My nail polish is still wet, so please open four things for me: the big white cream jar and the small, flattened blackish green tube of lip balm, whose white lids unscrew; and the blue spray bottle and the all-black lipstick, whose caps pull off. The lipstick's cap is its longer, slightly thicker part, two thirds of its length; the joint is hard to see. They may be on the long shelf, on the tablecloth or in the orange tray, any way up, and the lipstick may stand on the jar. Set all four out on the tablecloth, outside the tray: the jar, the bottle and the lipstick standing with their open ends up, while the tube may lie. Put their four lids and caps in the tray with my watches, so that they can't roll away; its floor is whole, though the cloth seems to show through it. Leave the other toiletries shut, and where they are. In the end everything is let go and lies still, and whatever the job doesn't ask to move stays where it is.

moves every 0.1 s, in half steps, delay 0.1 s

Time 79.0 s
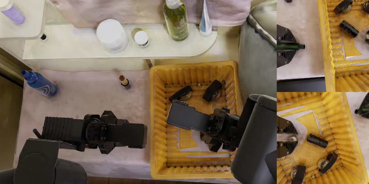C568 R496717296474594522535488593016e566620233 L447716294521597515489517402017e366655249

hold
hold
hold
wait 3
R500500500500500500514 L500500500500500500516
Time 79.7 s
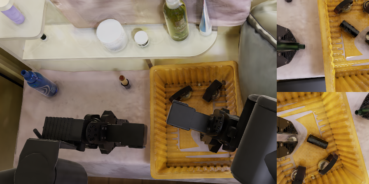C568 R496717296474594521535489593016e566620233 L447716294521597515489517402017e367656249

R500500500500500500513 L500500500500500500516
R500500500500500500511 L500500500500500500513
L500500500500500500505
hold
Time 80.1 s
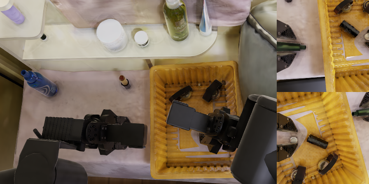C568 R496717296474594521535489593027e566620233 L447716294521597515489517402031e367656249

hold
hold
R500496500 L497478497
R500494500 L492458496
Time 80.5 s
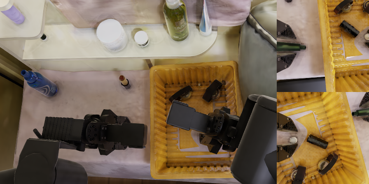C568 R496717296474594521535489593027e566620233 L446716294521597515489517402032e366655249

R501486497 L493446511503494490540
R506478498 L494444524505488483540
R506472500 L495458538506480476539e486514445
R507468502 L498474548509476471520e494524421
